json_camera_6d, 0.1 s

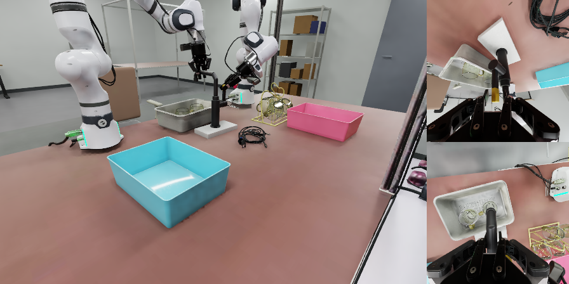R -61 -360 1195, 13 89 45, 79 -36 49, 27. L 52 -285 1152, -76 64 9, 21 37 -91, 36. Camera 429, 1 -91 -40
{"right": {"position": [-0.061, -0.360, 1.195], "rotation": [-0.596, -0.292, 0.748, 0.793, -0.360, 0.492], "gripper": 0.027}, "left": {"position": [0.052, -0.285, 1.152], "rotation": [0.615, 0.672, 0.414, 0.206, 0.370, -0.906], "gripper": 0.036}}

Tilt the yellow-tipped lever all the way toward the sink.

{"right": {"position": [-0.061, -0.360, 1.194], "rotation": [-0.596, -0.293, 0.748, 0.793, -0.359, 0.491], "gripper": 0.028}, "left": {"position": [0.052, -0.286, 1.154], "rotation": [0.618, 0.668, 0.414, 0.199, 0.376, -0.905], "gripper": 0.036}}
